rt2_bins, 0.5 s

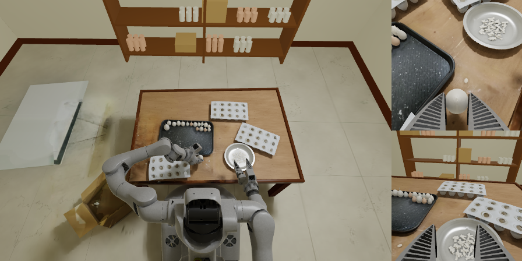R 346 -252 165, 92 9 -39, 11 -99 2, 67. L 403 -1 92, 28 -42 -86, -83 -56 0, 38. Camera -145 17 1382, 51 1 -86, -1 -100 -1

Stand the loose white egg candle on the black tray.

0 141 143 127 126 143 173 160 175 158 129 128 129 168 185
